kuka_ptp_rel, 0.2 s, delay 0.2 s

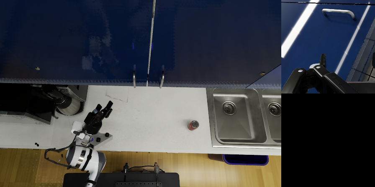R joints -52 -53 84 -139 -92 108 49, 505 143 543, 57 -51 65, 42 -49 -76, 73. Camera 276 -12 1327, 34 0 -94, -1 -100 0

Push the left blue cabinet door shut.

PTP_REL {A1 0.78, A2 -0.24, A3 0.12, A4 -0.96, A5 0.20, A6 -0.31, A7 0.29}
GRIP(87.6)
